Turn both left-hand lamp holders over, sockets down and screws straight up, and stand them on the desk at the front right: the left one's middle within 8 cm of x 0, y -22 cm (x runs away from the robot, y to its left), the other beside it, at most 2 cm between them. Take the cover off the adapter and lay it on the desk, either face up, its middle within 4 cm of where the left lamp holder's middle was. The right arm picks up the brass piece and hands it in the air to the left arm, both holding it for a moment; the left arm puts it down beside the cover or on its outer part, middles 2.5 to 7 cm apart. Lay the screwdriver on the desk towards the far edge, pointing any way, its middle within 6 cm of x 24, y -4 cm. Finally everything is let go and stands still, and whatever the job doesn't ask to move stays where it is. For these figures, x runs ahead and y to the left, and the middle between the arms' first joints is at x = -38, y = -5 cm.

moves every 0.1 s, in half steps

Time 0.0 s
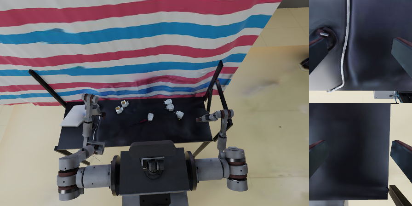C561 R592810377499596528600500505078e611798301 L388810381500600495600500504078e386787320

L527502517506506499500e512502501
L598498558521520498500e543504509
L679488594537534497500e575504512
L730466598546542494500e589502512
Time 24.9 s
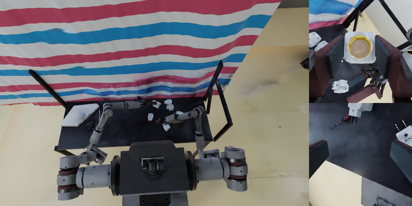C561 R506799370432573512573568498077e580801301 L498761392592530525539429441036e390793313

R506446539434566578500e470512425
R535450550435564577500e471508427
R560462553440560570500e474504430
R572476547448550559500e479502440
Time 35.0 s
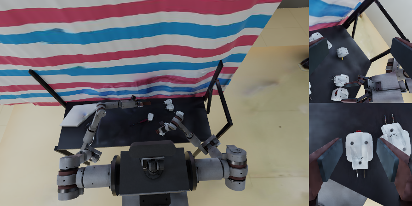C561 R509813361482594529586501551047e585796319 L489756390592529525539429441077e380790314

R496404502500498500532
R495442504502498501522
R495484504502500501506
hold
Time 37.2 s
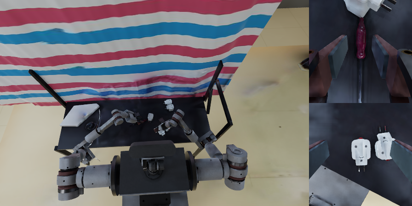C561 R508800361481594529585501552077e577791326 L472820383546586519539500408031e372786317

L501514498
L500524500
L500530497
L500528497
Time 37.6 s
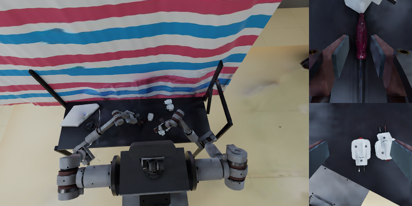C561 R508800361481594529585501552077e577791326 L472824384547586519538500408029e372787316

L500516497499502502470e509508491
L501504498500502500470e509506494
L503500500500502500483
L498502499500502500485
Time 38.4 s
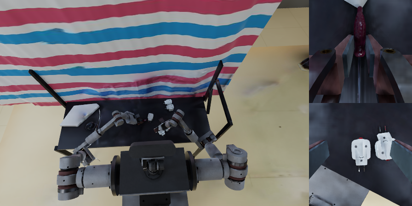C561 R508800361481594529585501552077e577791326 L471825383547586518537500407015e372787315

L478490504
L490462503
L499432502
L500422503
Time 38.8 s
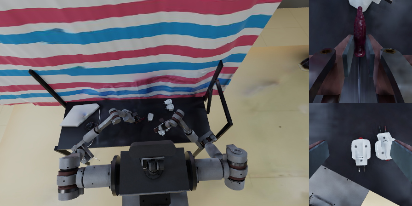C561 R508800361481594529585501552077e577791326 L468816383546587518537500407015e370785318

L500422503
L503454502
L502488504
hold
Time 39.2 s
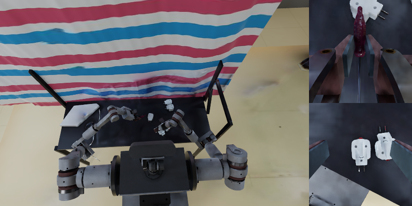C561 R508800361481594529585501552077e577791326 L468807384547586519537501407015e371782323

hold
L506502512500496500490e508500506
L522508541498486499490e532500518
L541512576497474500490e559498530
L557512600497466500490e583492542
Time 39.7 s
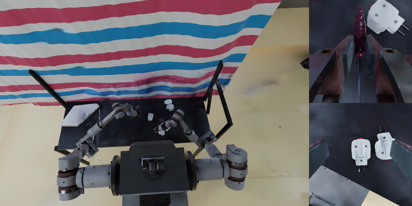C561 R508800361481594529585501552077e577791326 L473810396543587524551499414015e380781327

L569510606500462500490e592486544
L571508600501464498490e594482540
L567502585503470500490e588478536
L554498566502476501490e572478530
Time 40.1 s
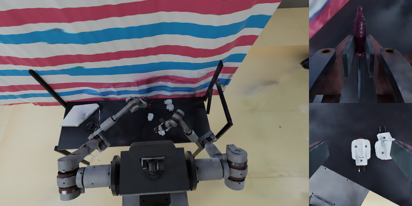C561 R508800361481594529585501552077e577791326 L486812416535587535572499430015e397778335

L535496537502486501490e546484518
L512498514e515494506
hold
hold
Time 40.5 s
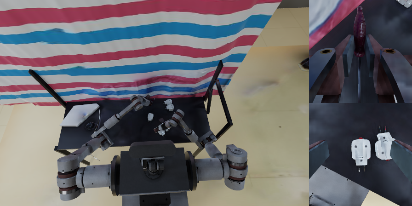C561 R508800361482594529585501552077e577791326 L489812420533587537575500433015e402777337

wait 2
L500512500
L500524500
L498528499
L498528499
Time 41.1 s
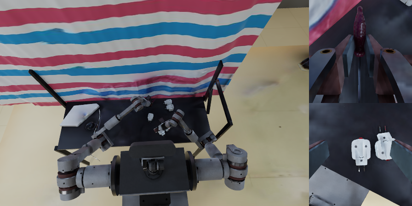C561 R508800361482594529585501552077e577791326 L490815420534586537575500433015e402778335

L501528498
L501530498
L498530499
L498528499
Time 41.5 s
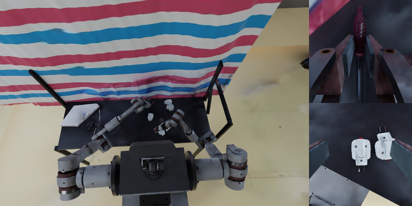C561 R508800361482594529585501552077e577791326 L490821420534586537575500434015e402780333

L498526499e508514486
L498526499e509514484
L498516499498500499517
L501504498500500500517
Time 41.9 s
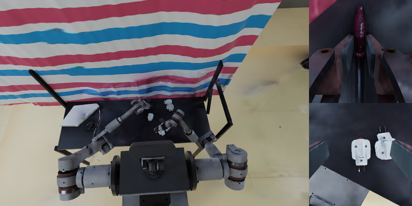C561 R508800361482594529585501552077e577791326 L490826420533587537574500433022e402782331

L500500500500500500514
hold
hold
hold
hold
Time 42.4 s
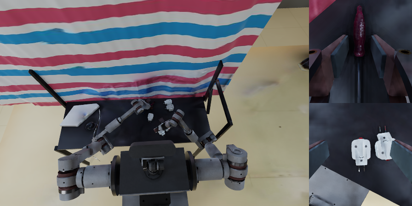C561 R508800361482594529585501552077e577791326 L490826419533587537574500433030e402782331

L500460500500500500529
L500420500500500500529
L502404504501500498518
L500406503
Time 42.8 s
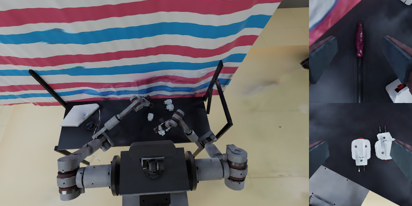C561 R508800361482594529585501552077e577791326 L489811419533587537574500433059e403778336

L502446504
L503484502
hold
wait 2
R497502505502504501500e498500499
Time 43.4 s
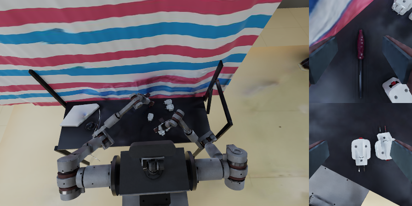C561 R508800362482594529586501551077e577791326 L490806420534586538574500433059e404775338

R488514513503514500500e490500497
R478526524507526497500e479500495
R468534531512534497500e470500493
R465538539518540496500e465498494
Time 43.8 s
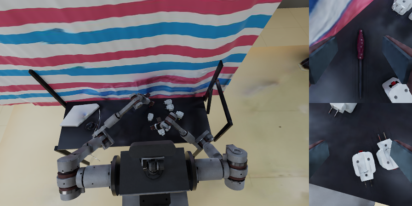C561 R504806368491591540595496530077e573791325 L490806420534586538574500433059e404775338

R463536545525544496500e459498492
R462528546532542496500e458498490
R459518544537536500500e458496490
R460506542542530503500e463496490
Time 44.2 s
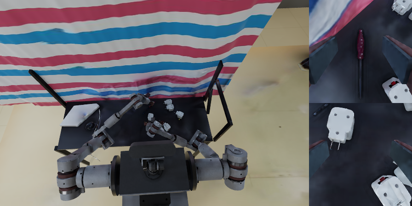C561 R497812378506581559600493499077e565791323 L490806420534586538574500433059e404775338

R463494538541524505500e465496490
R465486529537518507500e470496491
R470486521529510504500e477496494
R481490509516504502500e487498498
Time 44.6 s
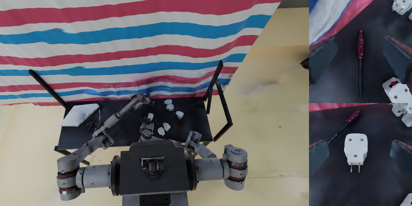C561 R489809385514561578599500483077e559790321 L490806420534586538574500433059e404775338

R492496501506502502500e496498499
hold
hold
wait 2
R501532513e510506497
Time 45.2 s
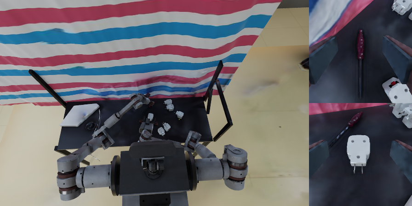C561 R489809385514560579598500482077e559790321 L490806420534586538574500433059e404775338

R504596535e525514489
R510606534e527516487
R512556514e513508492
R504512501
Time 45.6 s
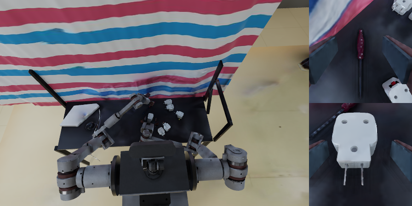C561 R490825391515559579598500482077e563792319 L490806420534586538574500433059e404775338

hold
hold
hold
R502500501498500499460
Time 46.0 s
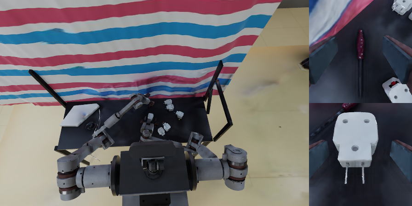C561 R490825391514559579598500482073e563792319 L490806420534586538574500433059e404775338

R500500500498500499460
R500500500500500500460
R500500500500500500460
R500500500500500500460
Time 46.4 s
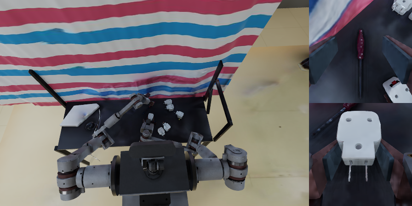C561 R489825391514559579598500482041e563792319 L490806420534586538574500433059e404775338

R500500500500500500460
R500500500500500500460
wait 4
L499506494496496502500e509498501
L500518480484486506500e529496504
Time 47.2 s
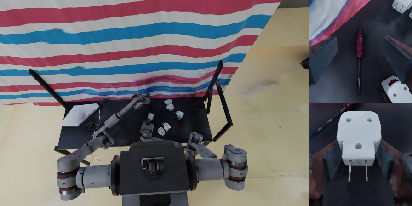C561 R489825391514559579598500482041e563792319 L489807418531588535577498436059e406775338

L502528460471472509500e554492504
L501530440463462513500e570488501
L503522424461458516500e582484499
L504512419462458519500e583480498
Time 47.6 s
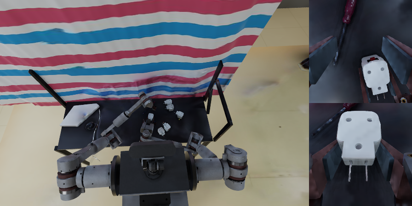C561 R489825391514559579598500482041e563792319 L489813406515597518591493459059e419773338

L503500421466464520500e577478496
L503492434476472517500e561482494
L505492459486484510500e535488496
L503496485495496504500e513496499
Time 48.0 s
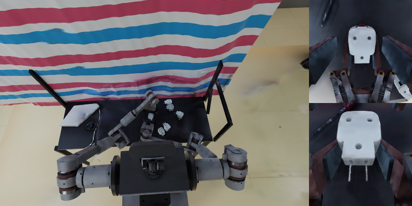C561 R489825391514559579598500482041e563792319 L489813392501600501598499481059e432769337

hold
hold
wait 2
L501512496e498506496
L503532490e498514489
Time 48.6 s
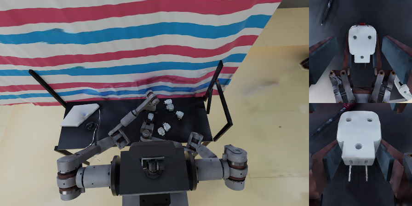C561 R489825391514559579598500482041e563792319 L489813392500600500598500481059e432769337

L503536490e498514489
L500518493e501506496
hold
hold
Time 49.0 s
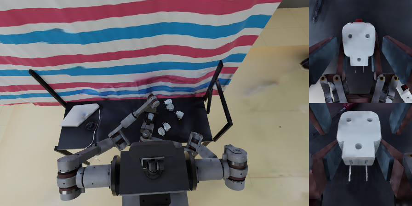C561 R489825391514559579598500482041e563792319 L490817390501600500598499481059e432771335

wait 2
L500500500499500502494
L500500500499500502494
L500500500500500500488
L500500500500500500488
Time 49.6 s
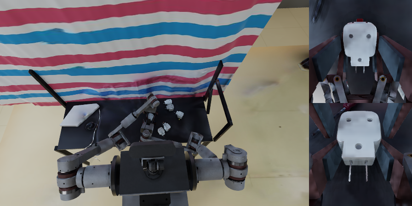C561 R489825391514559579598500482041e563792319 L489818390500600500598500481047e432771335

L500500500500500500488
L500500500500500500488
L500500500500500500488
L500500500500500500488
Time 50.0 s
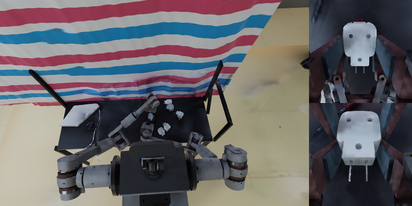C561 R489825391514559579598500482041e563792319 L489818390500600500598500481041e432771336

L500500500500500500494
L500500500500500500494
L500492500500500500494
L500484500500500500504
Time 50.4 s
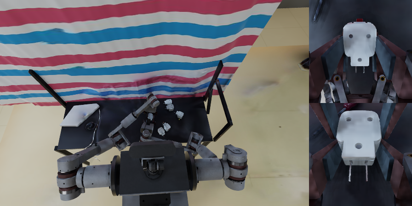C561 R489825391514559579598501483041e563792319 L489817390500600500598500482041e431771336

L502456501e484472533
L502432501e479458546
L497458505
L497490505
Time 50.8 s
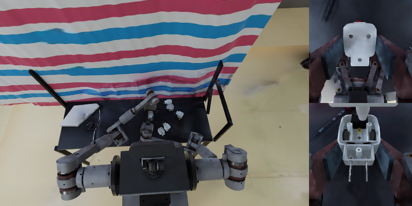C561 R489825391514559579598501482041e563792319 L490807391500600500598500481041e429766342

hold
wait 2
L476510513498490499500e487506498
L413534543497466498500e450526494
L334560570497438498500e410544485
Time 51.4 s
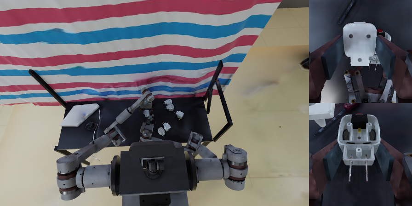C561 R489825391514559579598501482041e563792319 L482810395501600499600499493041e425768341

L271574579498422499500e383554475
L245570568500420500500e377550466
L264552545502430504500e394536466
L344528521502456504500e433520477
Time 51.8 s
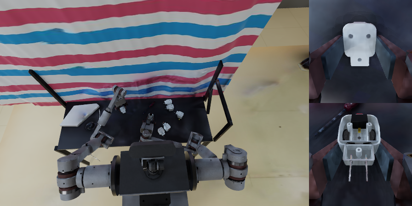C561 R489825391514559579598501482041e563792319 L430824409500600500587500549041e400778335

L439510506500484500500e474508491
L490502500
hold
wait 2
R500500500500500500520 L500512500500500500490
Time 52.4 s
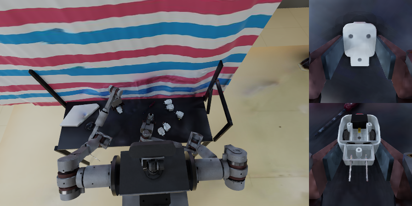C561 R489825391514559579598501482041e563792319 L423826410500600501584500555041e397779334

R500500500500500500520 L500524500
R500500500500500500518e494516461 L498516499
R500500500500500500506e494516461 L500504497500500500514
R501504496 L500500500500500500511
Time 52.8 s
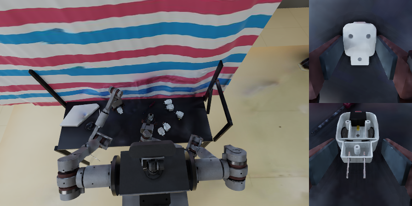C561 R489825390514560579598500483059e562794315 L423828409500600501584499555047e397780333

L500502500500500500508
hold
hold
hold
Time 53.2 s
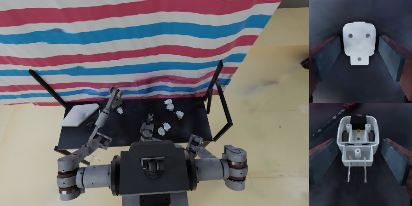C561 R489825391514559579598501482059e562794315 L423828409501600501584499555051e397780333

R501488498 L500494500
R500476497 L500488500
R500472497e489506475 L500486500
R500472497e486510468 L499486502
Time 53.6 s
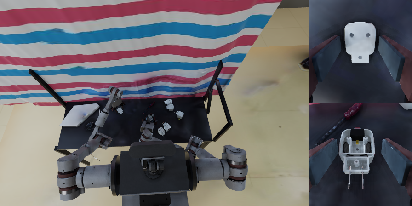C561 R490820391514559579598500482059e561794313 L423827409500600501584499555051e397779333

R499476494 L500486503
R498474496 L502486501
R498472496 L500486500
R498474499e489502485 L500488500
